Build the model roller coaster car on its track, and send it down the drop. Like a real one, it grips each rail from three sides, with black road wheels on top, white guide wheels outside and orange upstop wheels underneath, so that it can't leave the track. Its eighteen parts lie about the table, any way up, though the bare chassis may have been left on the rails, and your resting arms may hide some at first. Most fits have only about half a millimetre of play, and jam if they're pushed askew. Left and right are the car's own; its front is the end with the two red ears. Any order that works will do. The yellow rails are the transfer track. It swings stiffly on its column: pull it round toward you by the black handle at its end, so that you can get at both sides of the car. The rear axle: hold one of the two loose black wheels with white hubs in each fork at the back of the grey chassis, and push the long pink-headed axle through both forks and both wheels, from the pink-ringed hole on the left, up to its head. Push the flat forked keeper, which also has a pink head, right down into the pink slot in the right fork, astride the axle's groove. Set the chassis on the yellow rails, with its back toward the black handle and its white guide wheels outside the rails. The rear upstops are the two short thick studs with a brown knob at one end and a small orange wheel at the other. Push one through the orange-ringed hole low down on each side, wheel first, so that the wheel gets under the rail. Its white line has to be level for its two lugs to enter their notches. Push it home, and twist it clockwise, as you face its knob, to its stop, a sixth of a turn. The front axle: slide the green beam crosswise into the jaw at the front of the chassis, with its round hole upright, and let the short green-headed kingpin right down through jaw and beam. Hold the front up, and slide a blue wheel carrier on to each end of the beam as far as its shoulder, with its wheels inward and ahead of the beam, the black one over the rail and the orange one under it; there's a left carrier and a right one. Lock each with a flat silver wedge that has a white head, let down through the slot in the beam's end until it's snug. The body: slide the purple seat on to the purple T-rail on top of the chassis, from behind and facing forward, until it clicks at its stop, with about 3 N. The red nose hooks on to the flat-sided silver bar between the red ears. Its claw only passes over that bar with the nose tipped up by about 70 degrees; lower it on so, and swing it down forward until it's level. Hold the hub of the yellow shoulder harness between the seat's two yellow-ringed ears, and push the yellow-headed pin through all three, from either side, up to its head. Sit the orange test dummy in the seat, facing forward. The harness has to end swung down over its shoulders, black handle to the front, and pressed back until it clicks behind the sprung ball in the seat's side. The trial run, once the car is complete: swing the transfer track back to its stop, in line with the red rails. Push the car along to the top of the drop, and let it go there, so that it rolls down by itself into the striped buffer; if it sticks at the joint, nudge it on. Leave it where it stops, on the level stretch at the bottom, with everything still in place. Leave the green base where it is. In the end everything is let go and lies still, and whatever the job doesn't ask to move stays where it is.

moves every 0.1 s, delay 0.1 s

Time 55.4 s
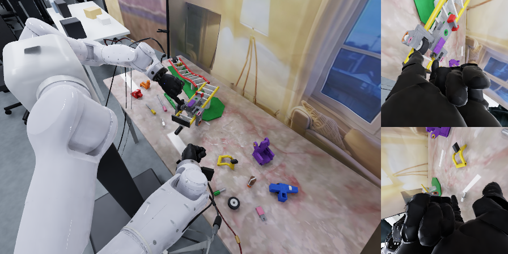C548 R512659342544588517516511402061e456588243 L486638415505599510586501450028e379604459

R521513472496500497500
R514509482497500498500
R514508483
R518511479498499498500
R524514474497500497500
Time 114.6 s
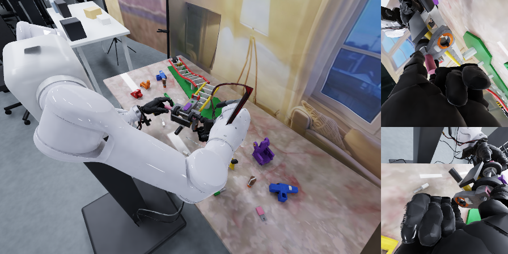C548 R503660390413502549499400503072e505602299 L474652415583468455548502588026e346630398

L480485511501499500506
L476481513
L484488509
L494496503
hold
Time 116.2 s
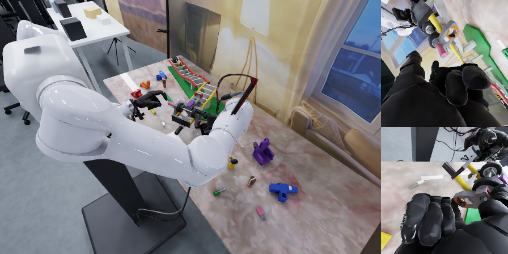C548 R507660396413502549502400508072e506601309 L467645419583468455548501588032e338626400

R502500504498500500500
R503500505
R504499507498500501500
R503500505
R502500503
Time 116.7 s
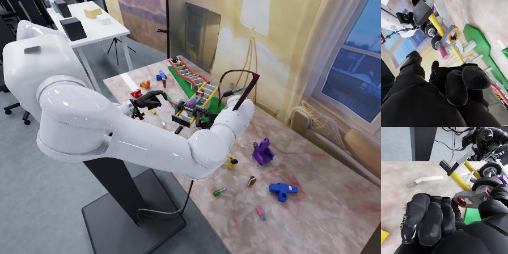C548 R508660399413502549503401510072e507600313 L467645419583468455548501588032e338626400

hold
hold
hold
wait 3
R500500500500500500517
R500500500500500500517
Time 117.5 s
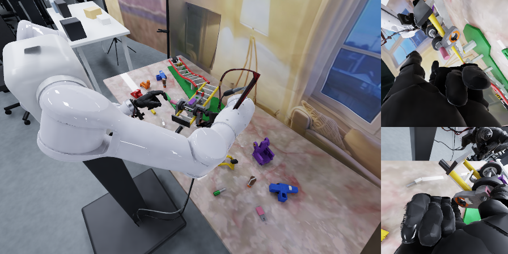C548 R509659399413502549503401510074e507600314 L467645419583468455548501588032e338626400

R500500500500500500509
hold
hold
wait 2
R507501496500500500505
R514500492500500500505
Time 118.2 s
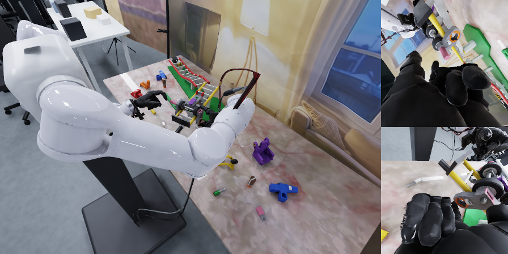C548 R509659399413502549503401510087e507600314 L467645419583468455548501588032e338626400

R512501493
R510501495
R510501494
R510500494
R508500496
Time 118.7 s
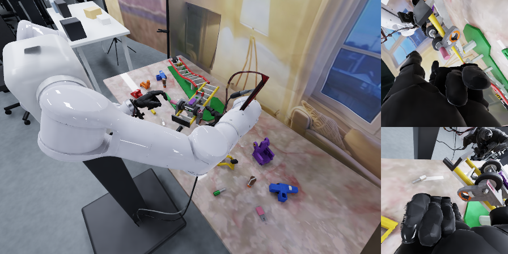C548 R514659396413502549503401510090e507599315 L467645419583468455548501588032e338626400

R507501496
R507501496
R507500496
R506500496e503493503
R503501498e503493502
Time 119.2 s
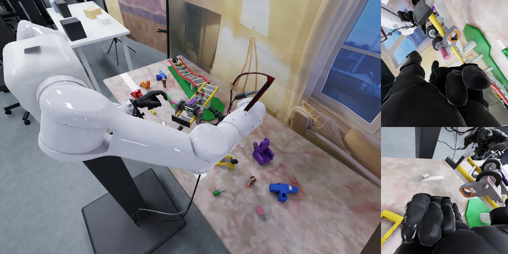C548 R518659394413501549504401509090e508598316 L467645419584468455548501588032e338626400

R503502497
R502501499
hold
hold
hold
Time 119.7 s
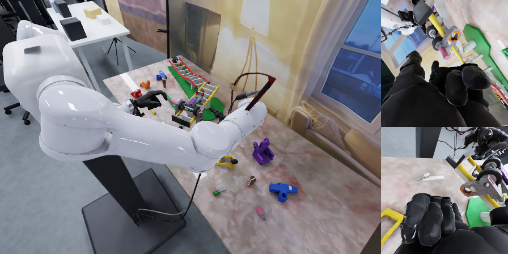C548 R518659394413502549503401510090e509596316 L467645419584468455548501588032e338626400

hold
R507491494499497493486
R516482488499494486486
R521476486499492483480
R520477486499492483487
R520479484500493483486
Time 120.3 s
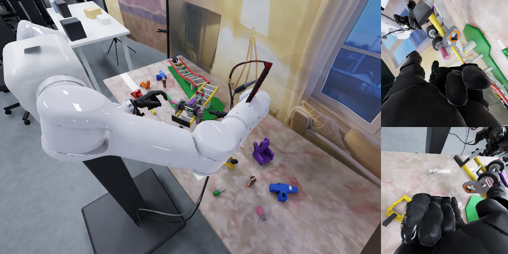C548 R524653389411520540483402511065e511590310 L467645419584468455548501588032e338626400

R521482481500493483491
R520490475499493484485
R520495472499493484488
R513499479499495490500
R511502480500496492500
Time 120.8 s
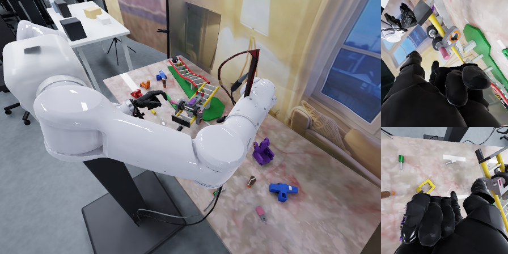C548 R535647378416545529455411508041e512583299 L467645419584468455548501588032e338626400

R514507474499495490500
R517510467499496489500
R515510468499496489500
R515511467499495490500
R515510468499495490500
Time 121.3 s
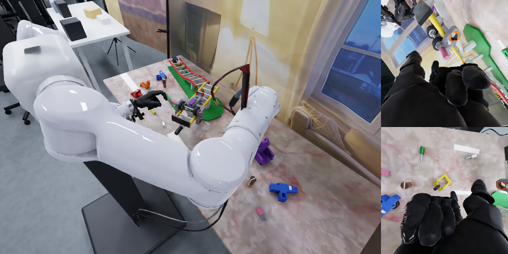C548 R543651365424560522439421504041e510581289 L467645419584468455548501588032e338626400

R508507480499498494500
R508507480499497494500
R513509474499495490500
R516511467499496489500
R514511468499495490500
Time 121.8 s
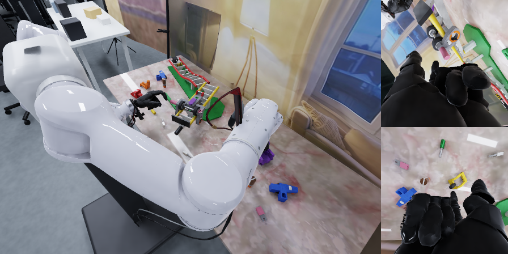C548 R550654352433573516426432500041e507579279 L467645419584468455548501588032e338626400

R514512467499495490500
R514511468499496490500
R513511468498496489500
R514511468499495489500
R513512468499495490500
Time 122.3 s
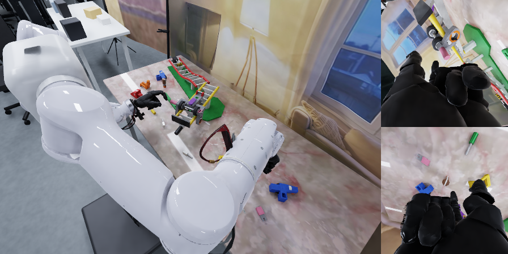C548 R559659337448585510414449493041e501577270 L467645419584468455548501588032e338626400

R513513467498495489500
R511515468499495488500
R508513474499496491500
R506516473498495490500
R508518473499493486500
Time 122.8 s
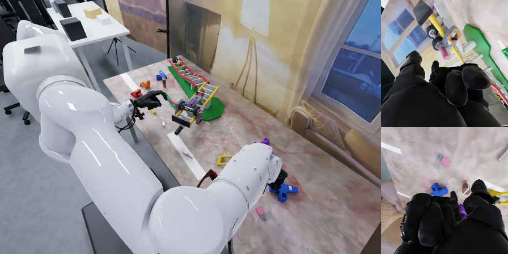C548 R566665323467594506407468485041e496575262 L467645419584468455548501588032e338626400

R502515478498497492500
R500514482498497493500
R504512485499495489500
R501516480498496491500
R499510487499498496500
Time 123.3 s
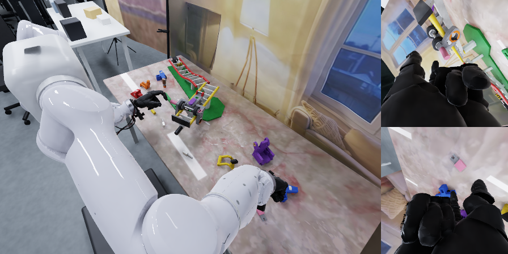C548 R569671314486599502404486477041e493574259 L467645419584468455548501588032e338626400

R501508489499499496500
R503507490499498494500
R501509489499498495500
R500507491499499496500
R501506492499499496500
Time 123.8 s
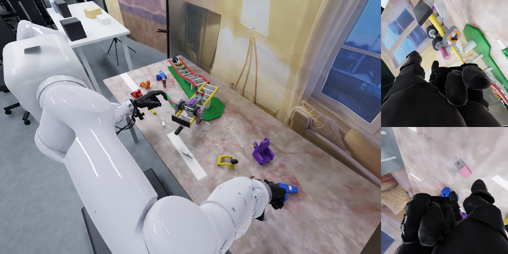C548 R570675309494600501404495473041e492575259 L467645419584468455548501588032e338626400

R501506494499498497500
R501506493499498497500
R501505494500499497500
R500503495
R499502498
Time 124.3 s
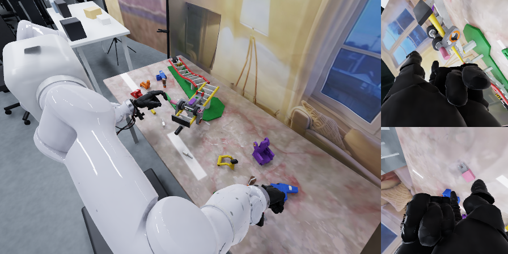C548 R570677307500600501404500471041e492576259 L467645419584468455548501588032e338626400

hold
hold
R499511500
R498520500
R497523499500501500500
R498518498
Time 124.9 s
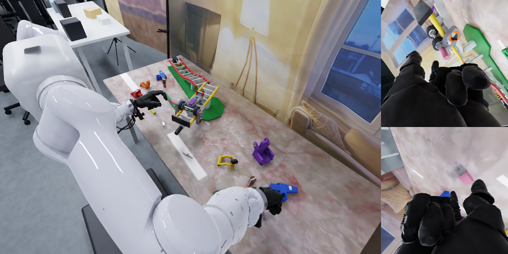C548 R570682307500600501404501471041e494578261 L467645419584468455548501588032e338626400

R498514499
R499509499
R500507499500501500491
R500507499500501500491
R499508499
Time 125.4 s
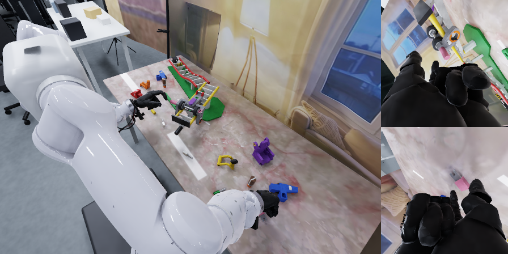C548 R569688307500600502404501472034e495581263 L467645419584468455548501588032e338626400

R500508499
R500508498
R500506499
R500504499499500500493
R500502499500500499493
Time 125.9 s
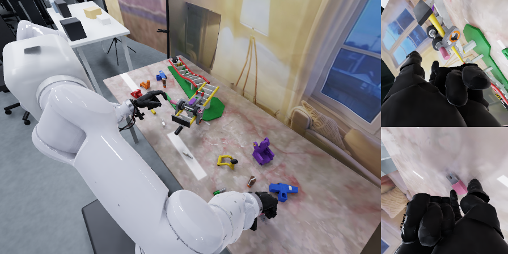C548 R569691307500600502404500472030e496583264 L467645419584468455548501588032e338626400

R500501499500500499483
R499501498500500500485
R500500499500500500493
R500500499499500500493
R500500499499500500493
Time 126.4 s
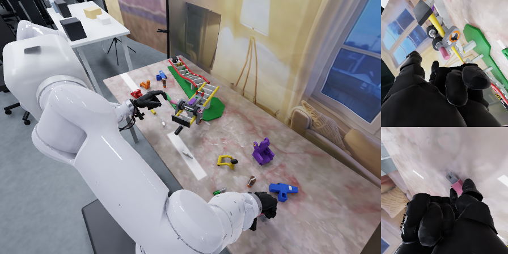C548 R569691307501600501404501472019e496583264 L467645419584468455548501588032e339626401

hold
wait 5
R500484505501500501490 L511484493504503499500
R500467511502499502490 L521469487508506499500
R504455528506498504490 L526458484509507497505
R505454540508498506490 L526458484509507497505
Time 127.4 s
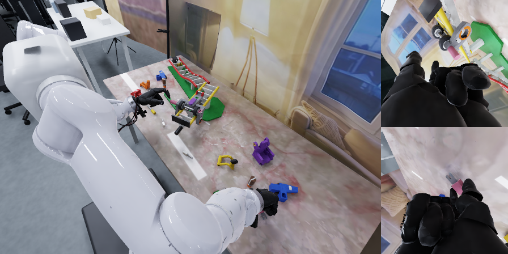C548 R568684309497600502404497472019e495579262 L472638416581472449552495585033e341627402

R505453546508497506490 L527459483509507497505
R505453545508497506490 L528460482510507497500
R502459539508498506490 L526471483510507497500
R500466532508498505490 L524482485509506496500
R497470528507497506490 L523490486508506498500
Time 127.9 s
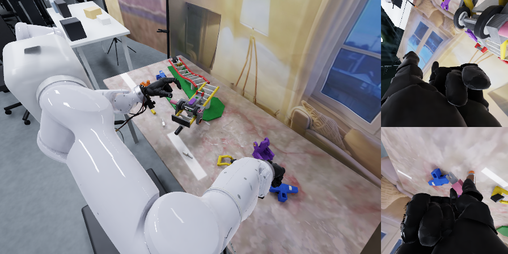C548 R568664328483598514406488467019e494574260 L485622408573479435562478576038e349631408

R499479519505498503490 L516494490505504499500
R497479519506498504490 L516498490505504498500
R490477521507497508490 L521504486507505498500
R490471526509497508490 L525505485509506499500
R496481516506499504490 L516502491505504499500
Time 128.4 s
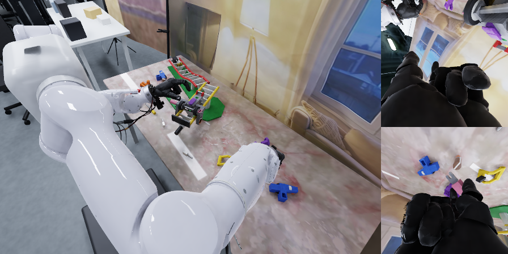C548 R563653340468592524410479461019e494573260 L496621401566487426568466565038e361635411

R494482516506498504490 L516503491505504499500
R488478521508497508490 L521507486508506499500
R488473524509497508490 L524508484509507498500
R489473524508497508490 L515504491505504499500
R487473526509496509490 L506501497
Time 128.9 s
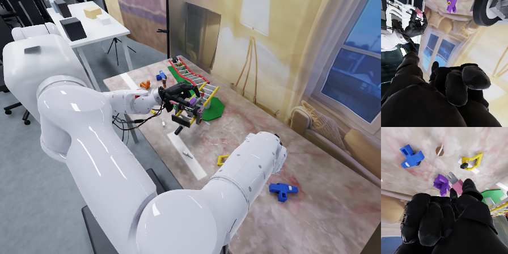C548 R558644348457584532415473455019e494572261 L504623396559494420572459556038e370636414

R488473526509496508490
R489476524509497508490
R487477526510497508490
R487479525509497507490
R486482526510496507490
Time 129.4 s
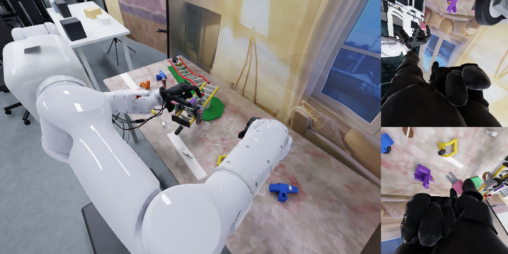C548 R550633361441570541423467446019e496573263 L505624395559495419572458555038e371636414

R484485529511496507490
R485489527510497507490
R484493527510496507490e505513508
R483494529511496506490e505515510
R483496528511497506490
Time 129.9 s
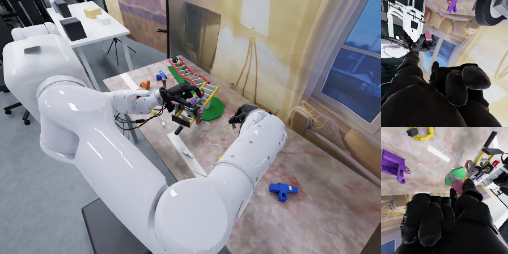C548 R542627374430553548431469435019e499576267 L505624395559495419572458555038e372636414

R482497528511497506490
R481496529512496507490
R482497527511496507490
R482502526511497507490
R479505527512497507490
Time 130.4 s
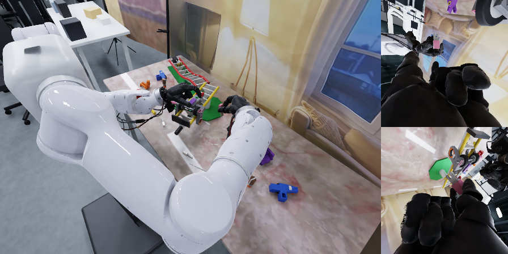C548 R532625389422535552439475425019e502583273 L505624395559495419572458555038e372636414

R480507524510497507490
R481512521509497507490
R480515520510497507490
R479518519510496506490
R488512511506498504490e498519511
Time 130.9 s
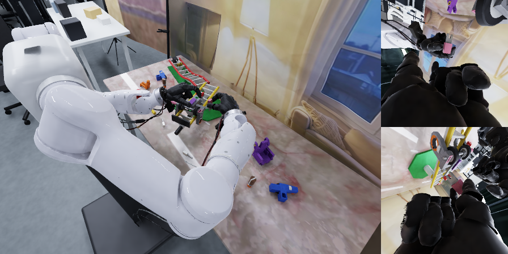C548 R522630400416515552446484417019e504591280 L505624395559495419572458555038e372636414

R492510509504499503490
R493507509506499503490
R490508510505499503490
R493508508504500503490
R494506506504499502490
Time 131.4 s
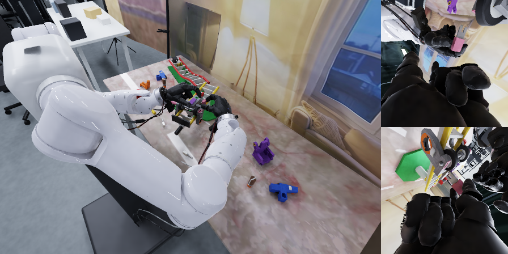C548 R516635405414505551449489415019e503599286 L505624395559495419572458555038e372636414

R495506504503499502490
R496504504
R496504505502500502490
R496504505503499502490
R496504504
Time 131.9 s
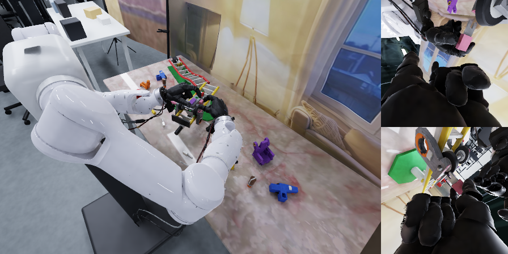C548 R514637407413501549451491413019e502602289 L505624395559495419572458555038e372636414

R499502502
hold
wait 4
R501501501499501502490
R502503501497501503490
R501503501
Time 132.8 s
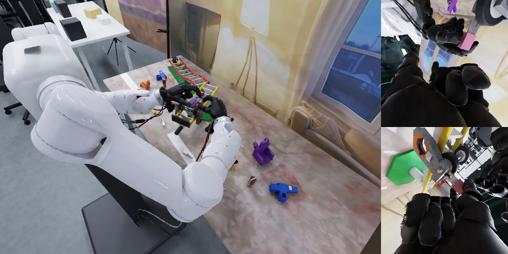C548 R513639408413499550451489414019e502603290 L505624395559495419572458555038e372636414

hold
R501501500
R501503500
R500504500
R499504500
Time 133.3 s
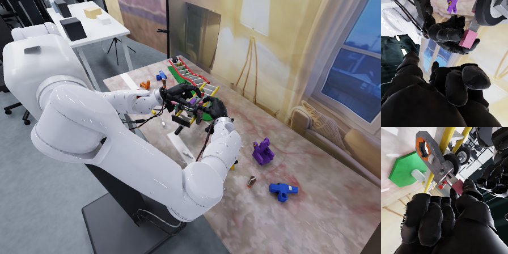C548 R514640408413499550451488414019e502603291 L505624395559495419572458555038e372636414

R499505500
R499505500
R499504500
R499502500
hold
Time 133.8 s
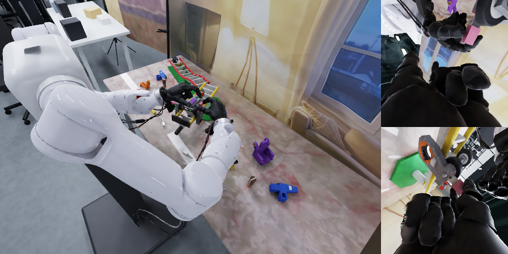C548 R514641408413499550451488414019e502604291 L505624395559495419572458555038e372636414

hold
R499504500
R500507500
R500506500
R499505500
R499505500
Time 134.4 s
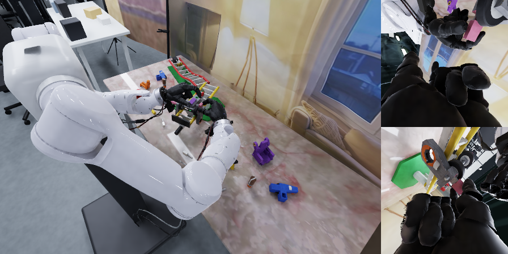C548 R514643408413499550451488414019e501605292 L505624395559495419572458555038e372636414

R499504500
R499502500
hold
hold
R499501500499499500514
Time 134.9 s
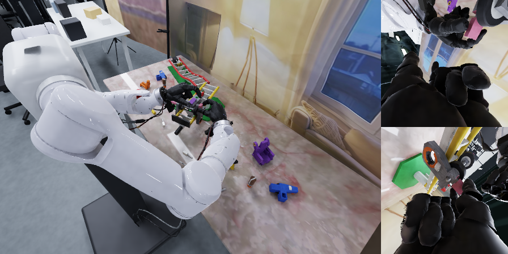C548 R514644408413499550451488414019e501605292 L505624395559495419572458555038e372636414

R499501500499499500512
R500501500500500500506
R502499500
hold
R501498500
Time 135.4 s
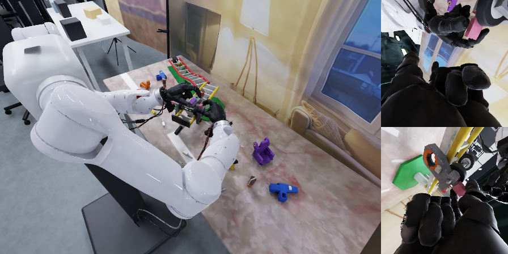C548 R513645408413499549451487414025e501605293 L505624395559495419572458555038e372636414

R509498496500500500506
R515499493500500500506
R514499494
R511499495500501500507
R510499495500500500506
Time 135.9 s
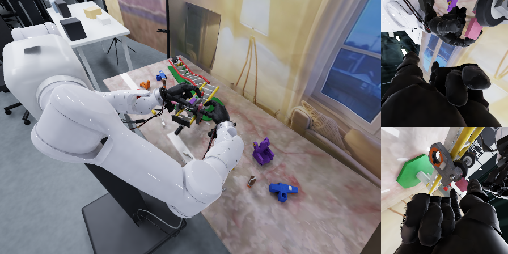C548 R517645406413499549451487414031e502605293 L505624395559495419572458555038e372636414

R511500495
R510499496
R508499497
R508499497
R507499497e497504501
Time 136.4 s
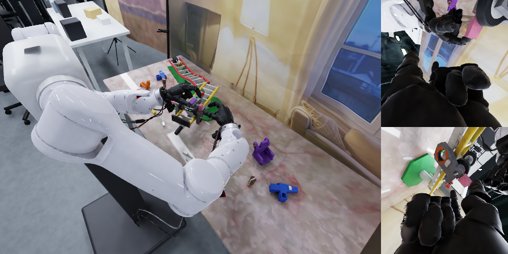C548 R521645403413499549452487414035e502604293 L505624395559495419572458555038e372636414

R507499498e497505501
R504500499
hold
hold
hold
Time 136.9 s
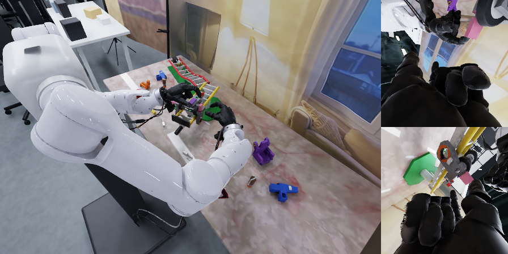C548 R523644403413499549451487414035e501605292 L505624395559495419572458555038e372636414

R506502486499507499500
R512504473498513498500
R510506475498510499500
R507505476498510499500
R511505472498514497500
R508505475498510498500
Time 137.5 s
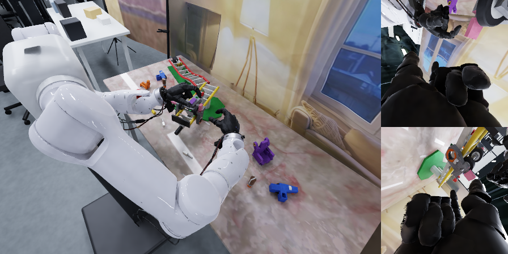C548 R529646392424503565435487425035e498602281 L505624395559495419572458555038e372636414

R506505477498510499500
R511504472497514498500
R508505476497510498500
R507505477498509498500
R511505472498513498500
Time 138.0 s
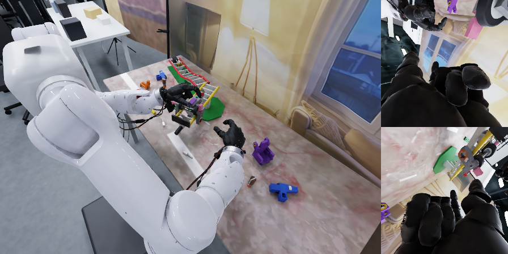C548 R534648380440508579420488441035e495596270 L505624395559495419572458555038e372636414

R509506476497510499500
R507506477497510499500
R511506472498514498500
R507507476498510498500e492494489
R506511477497510499500
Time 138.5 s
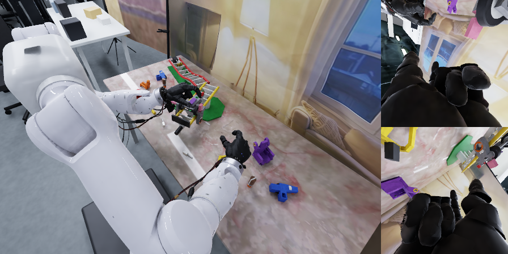C548 R540650366459513590409489460035e492590263 L505624395559495419572458555038e372636414

R511510473498514498500
R508510477498510499500
R506513478497509499500
R511516473497513498500
R508515476497511499500
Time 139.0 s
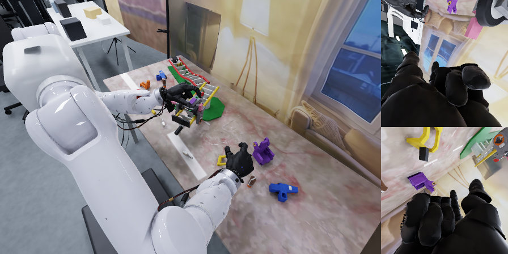C548 R546655355479517596402492480035e489589260 L505624395559495419572458555038e372636414

R508517476497510499500
R511517472498513498500
R508517475498511499500
R507518477497510499500
R511518473497513498500
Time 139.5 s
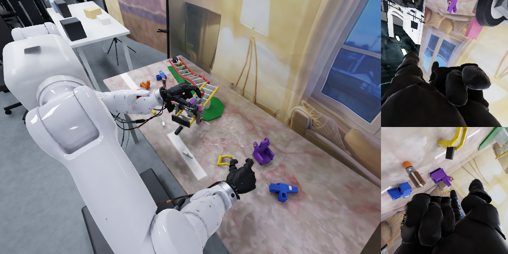C548 R552662341501521598400495502035e488591260 L505624395559495419572458555038e372636414

R508516476498511499500
R508517476498511499500
R510517475497512498500
R508516478497510499500
R504509488498506499500
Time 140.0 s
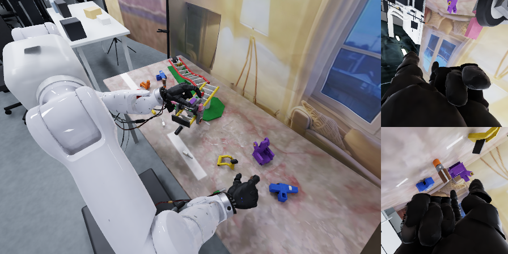C548 R557670329522524595403498523035e486595260 L505624395559495419572458555038e372636414

R504507489499505499500
R505507488499505499500
R505507488499505499500
R505506491499505499500e494508500
R504505493499504500500e494507499
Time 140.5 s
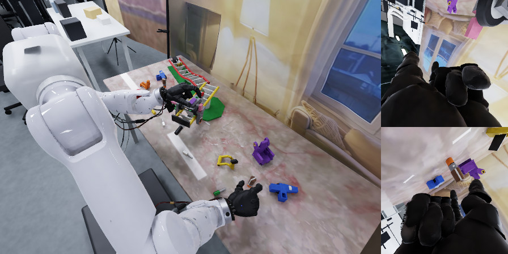C548 R559673324530525592405501531035e485598261 L505624395559495419572458555038e372636414

R502504493499503500500
R502504493499503499500
R503504493499503499500
R503504493499503500500
R502502495
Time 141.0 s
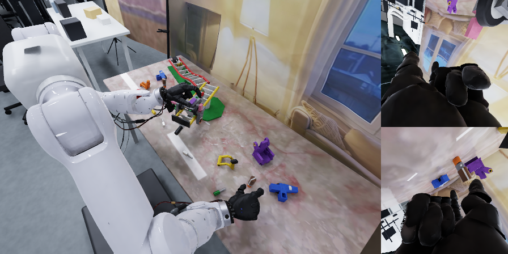C548 R560675321535525590407502535035e483601261 L505624395559495419572458555038e372636414

R501501498
hold
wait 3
R504503511500499500500
R506506519500498500500
R507504521501497500500
